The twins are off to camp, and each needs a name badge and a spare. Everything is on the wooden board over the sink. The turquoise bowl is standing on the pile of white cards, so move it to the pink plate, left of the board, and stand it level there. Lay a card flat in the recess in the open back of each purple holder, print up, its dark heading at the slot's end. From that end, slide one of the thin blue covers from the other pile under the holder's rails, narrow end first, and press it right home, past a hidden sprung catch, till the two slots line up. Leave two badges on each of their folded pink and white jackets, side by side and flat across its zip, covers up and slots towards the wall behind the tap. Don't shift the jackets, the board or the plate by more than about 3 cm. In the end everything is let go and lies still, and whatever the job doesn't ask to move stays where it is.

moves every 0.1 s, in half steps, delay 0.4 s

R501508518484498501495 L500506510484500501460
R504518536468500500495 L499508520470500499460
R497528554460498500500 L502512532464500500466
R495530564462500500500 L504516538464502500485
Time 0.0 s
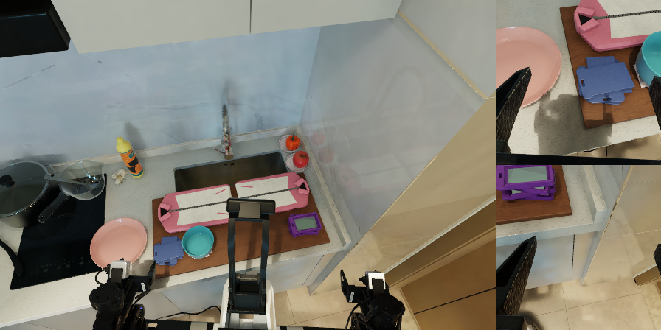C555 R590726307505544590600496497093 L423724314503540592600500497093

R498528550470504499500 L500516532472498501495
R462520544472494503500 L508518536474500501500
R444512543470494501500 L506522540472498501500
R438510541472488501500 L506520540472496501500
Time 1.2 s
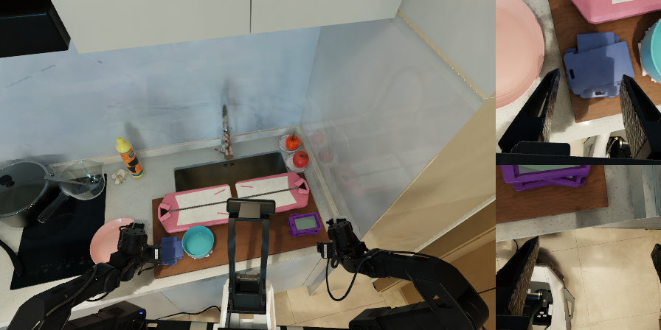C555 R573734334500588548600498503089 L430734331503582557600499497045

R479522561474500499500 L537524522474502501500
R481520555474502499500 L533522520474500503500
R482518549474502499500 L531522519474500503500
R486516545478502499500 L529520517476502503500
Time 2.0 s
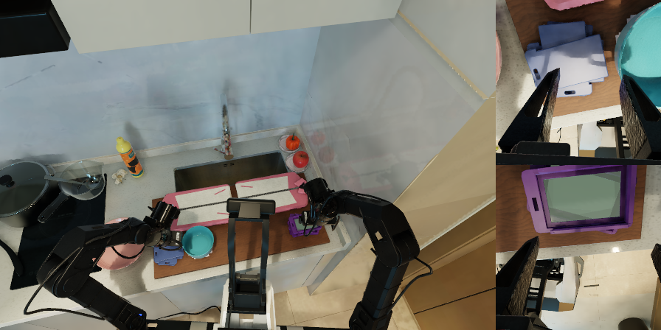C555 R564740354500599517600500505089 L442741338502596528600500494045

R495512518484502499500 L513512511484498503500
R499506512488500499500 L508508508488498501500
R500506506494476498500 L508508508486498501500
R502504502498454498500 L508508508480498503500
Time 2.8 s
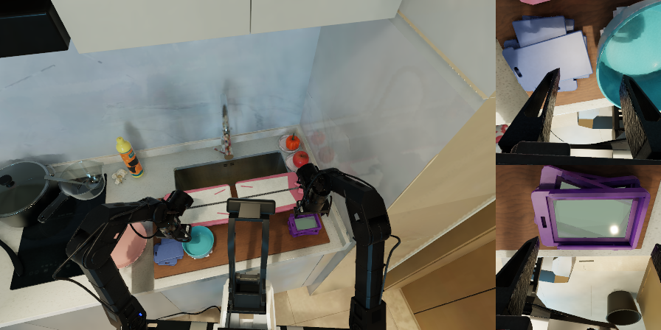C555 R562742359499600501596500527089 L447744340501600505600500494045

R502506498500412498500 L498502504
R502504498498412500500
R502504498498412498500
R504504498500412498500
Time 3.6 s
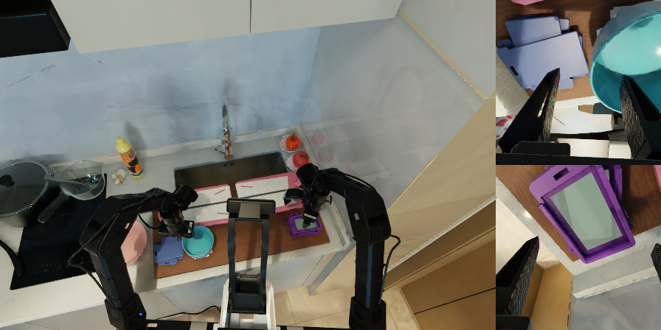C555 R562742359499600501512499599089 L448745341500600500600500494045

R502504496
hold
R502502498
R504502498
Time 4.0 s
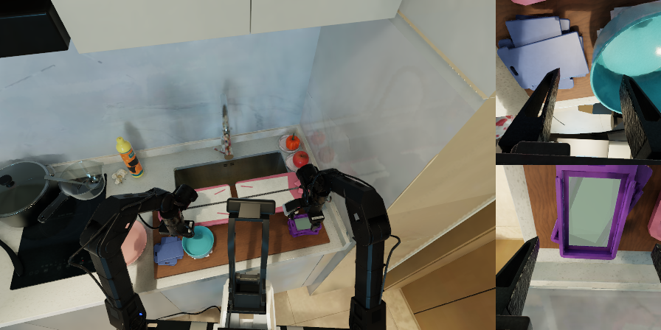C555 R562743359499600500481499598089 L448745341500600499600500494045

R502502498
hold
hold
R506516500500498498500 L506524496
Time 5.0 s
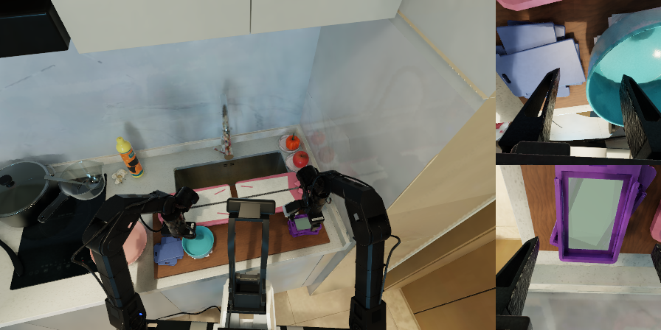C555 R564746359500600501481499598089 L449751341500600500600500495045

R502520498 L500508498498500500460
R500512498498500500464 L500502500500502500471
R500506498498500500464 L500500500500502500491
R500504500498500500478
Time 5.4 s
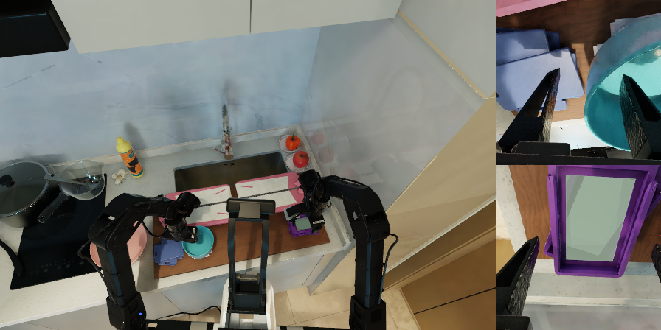C555 R565752360500600501480499598089 L450756340500600500600500495030

R500504500500500500487
R500504498500500500487
R500502500500500500487
hold
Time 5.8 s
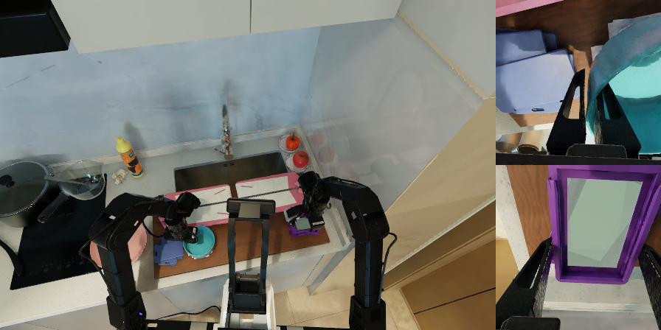C555 R565754359500600501480499598066 L450756340501600499600499494005

hold
R484486497 L486480501
R470470495 L476460501
R445472489 L452462502
R427484490 L440470509506498498497
R423492486 L434478507504494498497
R425498484 L432484505502494496497
R425496486500496500490 L428490505504496496497
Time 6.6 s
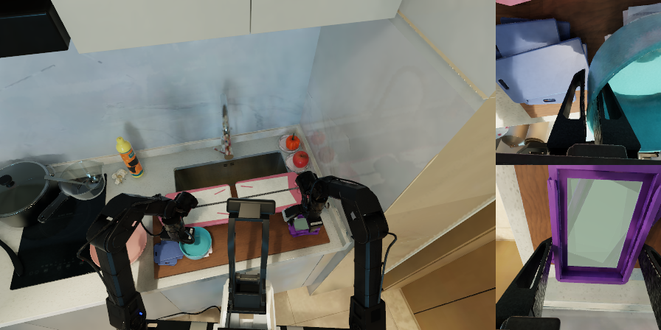C555 R559750358500600500482500598066 L443752340499600498600501492004

R423494486 L426492506504496498497
R450496492 L456492506504494500497
R449496490 L456494508504494500497
R439494489 L442496507
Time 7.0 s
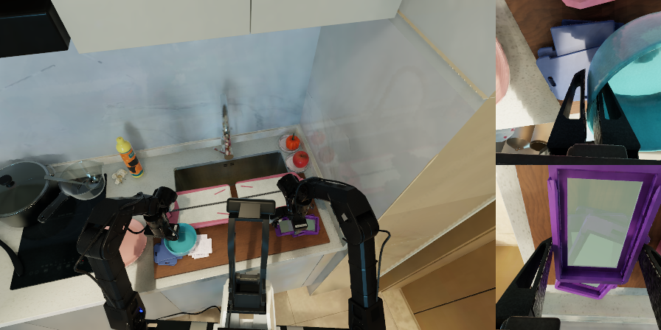C555 R544750354500600500481500598066 L429751340500600498600500492004

R421496484 L426496508
R445496489 L454496506
R449496490502496500490 L454496506
R439498489 L442498509
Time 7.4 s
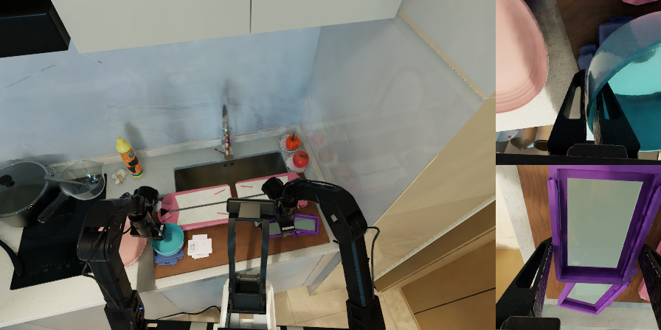C555 R535750352500600500481500598066 L420750340500600498600500492004

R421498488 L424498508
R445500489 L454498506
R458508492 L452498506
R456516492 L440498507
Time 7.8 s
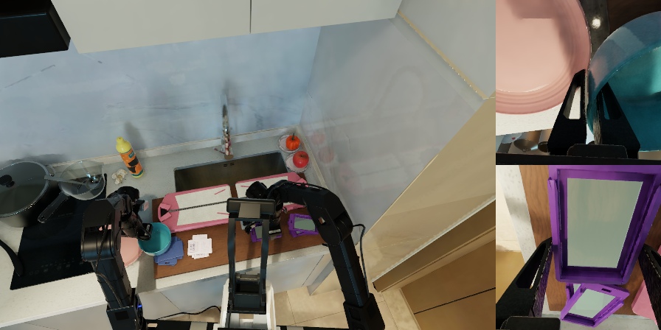C555 R524750350501600500481500598066 L408750341499600500600500493004

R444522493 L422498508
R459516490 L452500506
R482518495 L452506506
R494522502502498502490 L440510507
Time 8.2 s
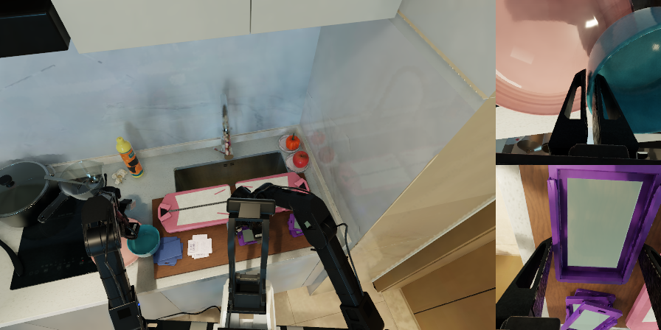C555 R514753348500600500480500598066 L397750341500600500600500493003

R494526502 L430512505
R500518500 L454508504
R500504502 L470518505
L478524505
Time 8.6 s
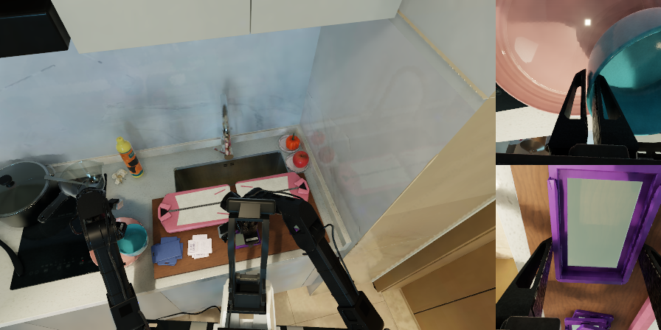C555 R508758346500600500478500598066 L386751342500600499600500493003

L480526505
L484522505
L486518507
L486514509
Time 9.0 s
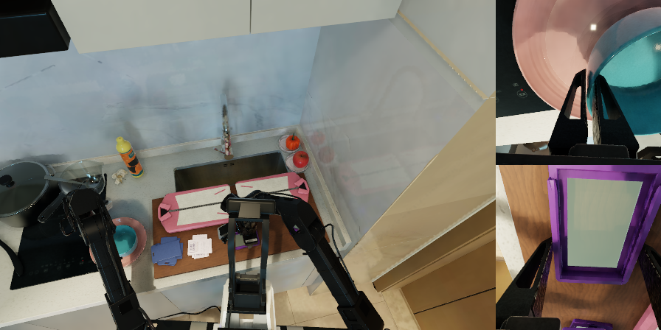C555 R508760346500600500478500598066 L379754341500600499600500494003

L488520509
L488526509
L488530509
L488536509
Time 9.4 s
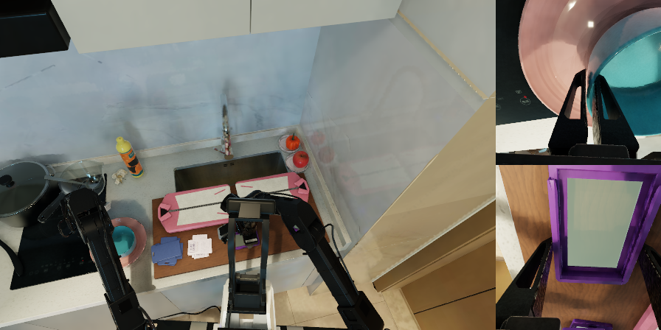C555 R508760346500600500478500598066 L378756342501600499600499495003

L490540508
L490538506
L490538506
L492536506498502498528
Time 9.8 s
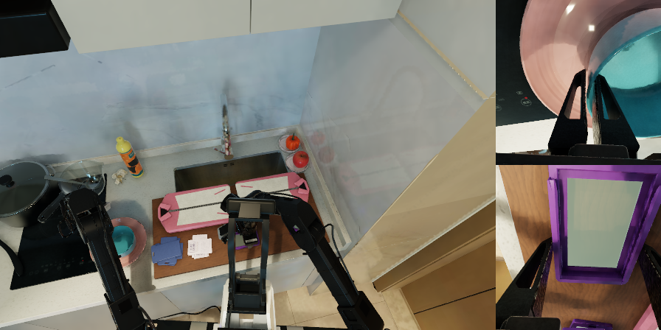C555 R508760346500600500478500598066 L377756342500600501600500495003

L492536506498500498528
L502524500496498496518
L502504502
L500498506
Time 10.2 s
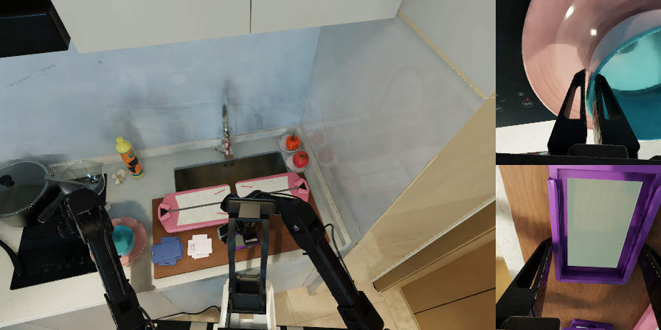C555 R508760346500600500478500598066 L375759343499600501600501494020

L500496504
hold
hold
hold
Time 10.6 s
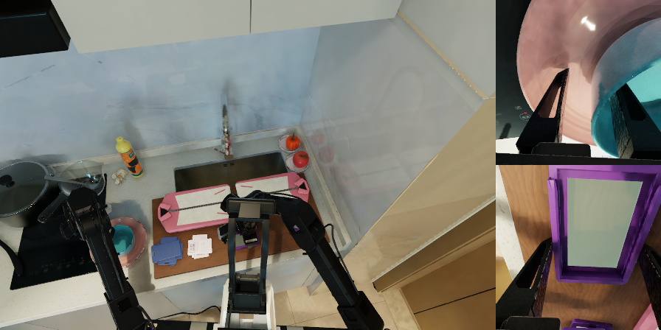C555 R508760346500600500478500598066 L376762342501600499600499495030

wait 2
R498504500 L500474502502502500500
R498508500500502500490 L498448502
R498512500 L504428504504494502500
R500516498 L510422504504488502500
R502514498 L510444504502492502500
R504512498 L532468502502482502540
R504512498 L558486497500470502540
R504510498 L550494496500482500525
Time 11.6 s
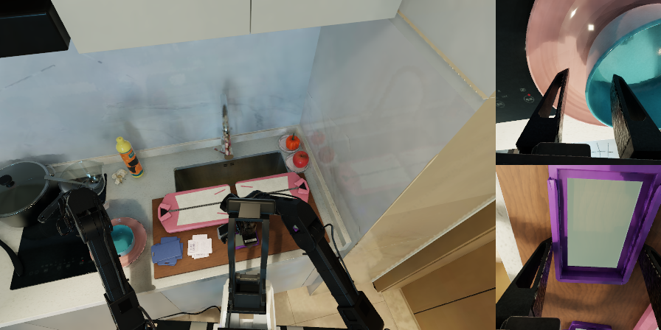C555 R507761346498600501479499598066 L378751342502600499600498498030

R504508498498498498521 L552492499502484500506
R502504498498498498521 L562496499500470502500
R502506498500500498514 L550496498500484500500
R502504498 L550496498502484500500
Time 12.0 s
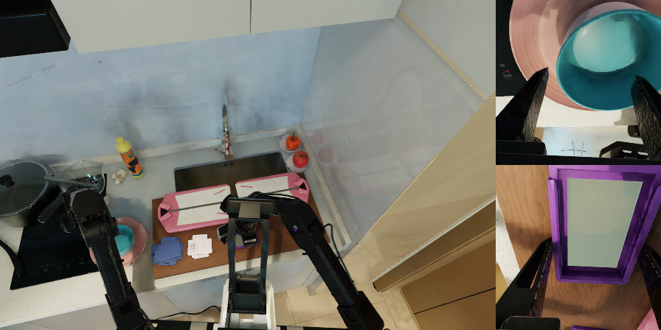C555 R507762346499600501479499598069 L386746342501600500599499516069

R502504498 L560498497502470500500
L550498498500484500500
R510494502497500514500 L550498498502484500500
R518488505493500530500 L562500499502472500500
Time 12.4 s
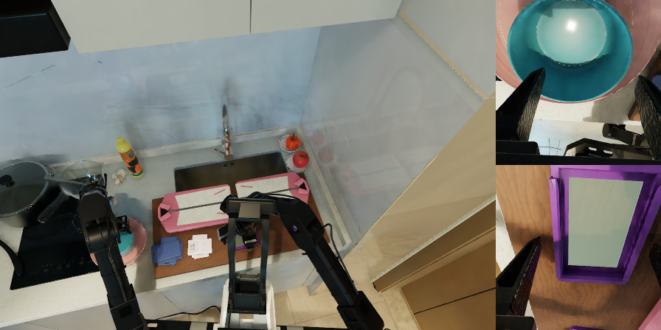C555 R507763346499600501478499598086 L395746342500600499594500533069

R524486509497504522500 L550498498500484500500
R533484510497504522500 L548496498500484500500
R532486504493500530500 L560498497500470500500
R530492501495500518500 L550500498500484500500
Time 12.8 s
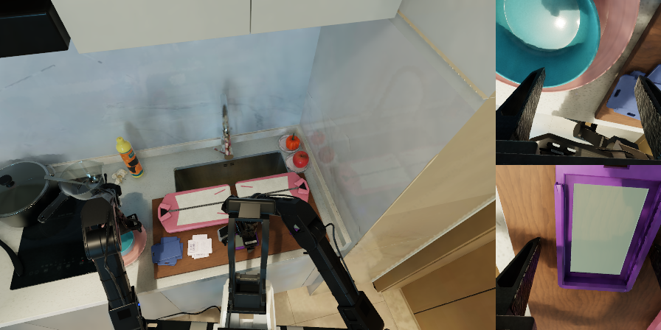C555 R508763346489599497477500597086 L407746341501600499586500551069

R541484514497504520500 L550500498502484500500
R545478510494500532500 L562500497502472500500
R540484508495502520500 L550500498500484498500
R545484516497506520500 L550500498500484498500
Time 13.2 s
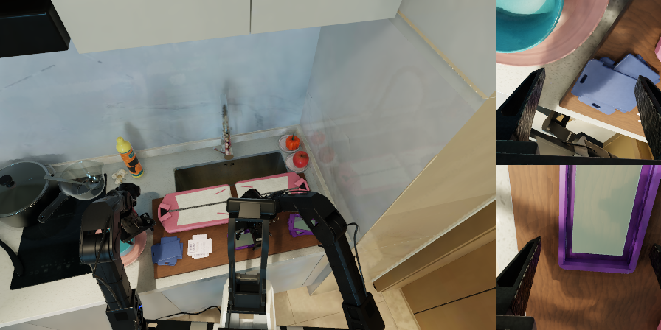C555 R514760348472596494478500598086 L418746341500600499576500565069

R543478510496500532500 L560502497498470502500
R542488506495502518500 L548502498498486500500
R539486512497504520500 L550502498500486498500
R530482507494500532500 L560502497500470500500
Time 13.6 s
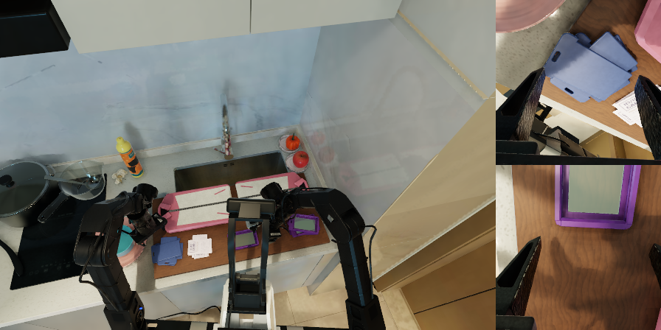C555 R519757349456589491477499597086 L426746340500600500563500577069

R534490508495504518500 L550502498498484498500
R530494509495504518500 L550504498498486500500
R522490501491498530500 L562504499498472502500
R524498503493502520500 L550504498498484500500
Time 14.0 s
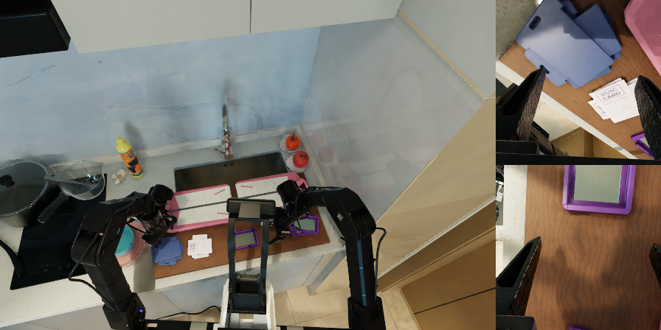C555 R526754350439578486476500597086 L438745340500600501547499588069

R516506503496504504500 L544510498498486500500
R502504496 L546512496498476502500
R498500496 L546512496498482500500
R498500496 L536516498498484500500
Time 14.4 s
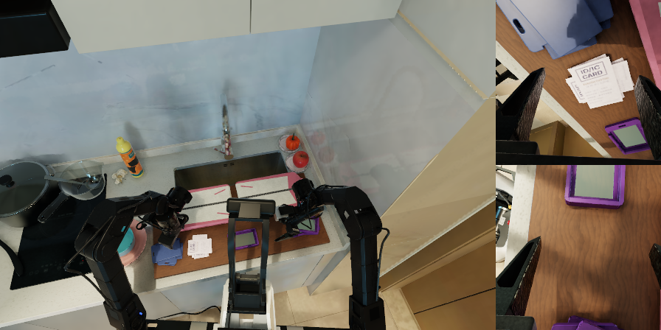C555 R532752352428567485479499598086 L448745339501600500534500594069

L528516501500482500500
L524516501500484500500
L518514501500488500500
L512512501500494502500
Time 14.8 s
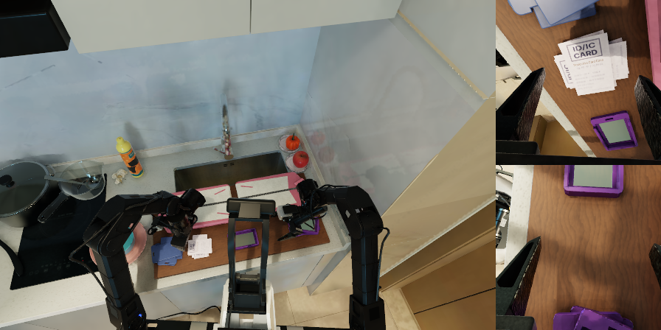C555 R533752352428567485479500598086 L455747339500600499517500598069

L508514500500490502500
L506516500500484500500
L504518498498484502500
L502518496498484502500
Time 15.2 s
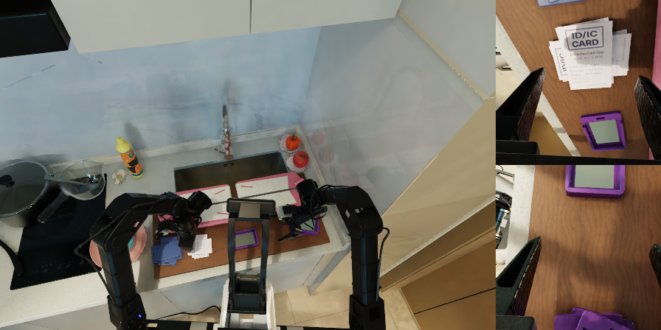C555 R532752352428567484479500598086 L459749339500600500507500600069

L502514496498490502500
L500510496
L500506498
L498504500
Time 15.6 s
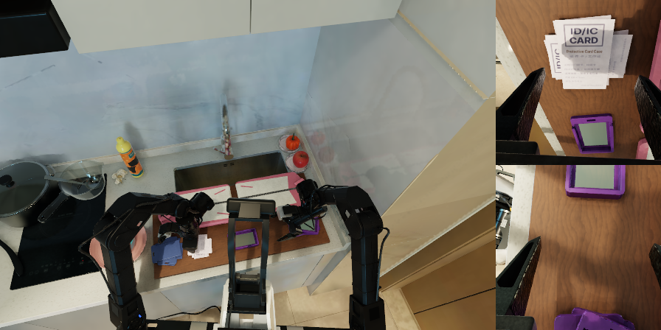C555 R532752352428567484479500598086 L461751339501600500495500600069

hold
hold
hold
hold
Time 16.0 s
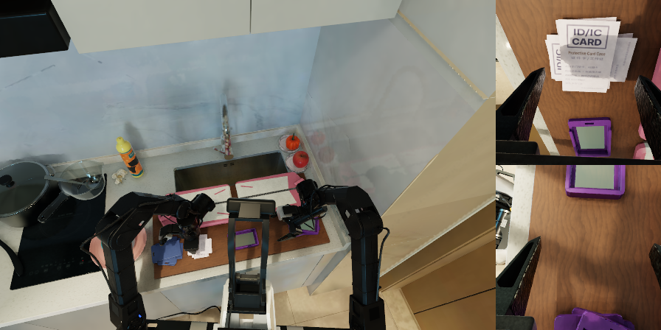C555 R532752352428567484479500598086 L461753339500600500494500600069

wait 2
L498522500
L498544498
L494546494
L494536494
L498524496
L500518498
L500514498
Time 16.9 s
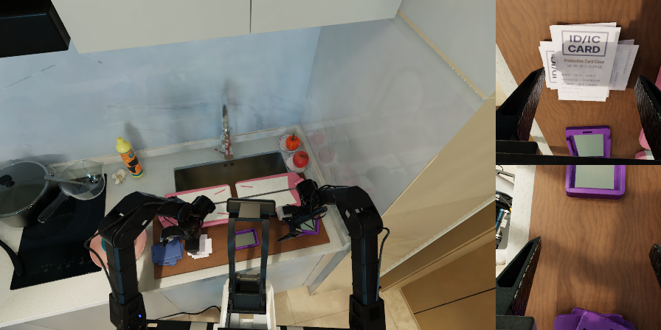C555 R532752352428567484479500598086 L460758339500600501494499600069

L500510498
L500506498
L500504498
L500504498498502498472
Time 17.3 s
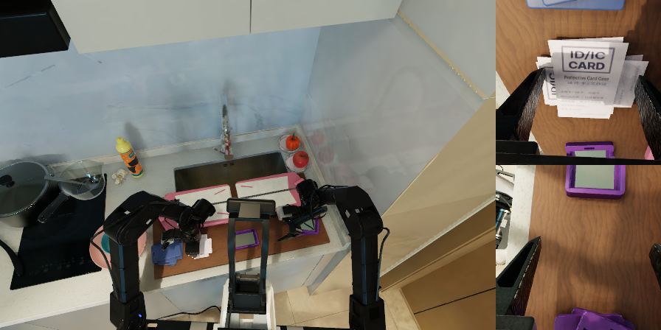C555 R532752352428567484479500598086 L460762339499600500494499600069

L500504498498502498472
L498504498498500500483
L498504496498500500490
L498504496498500500490
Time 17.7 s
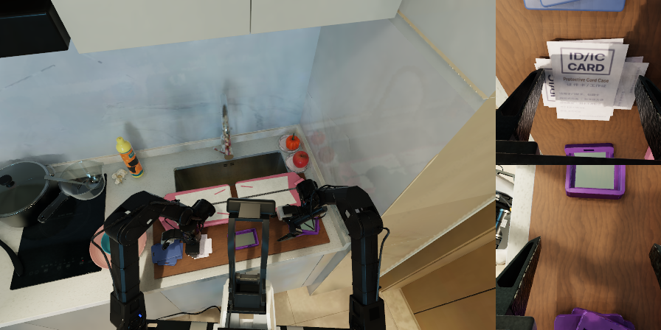C555 R532752352428567484479500598086 L460762339500600500495500600055

L498504498498500502490
L498504498
L498504498
L506482500500498500490
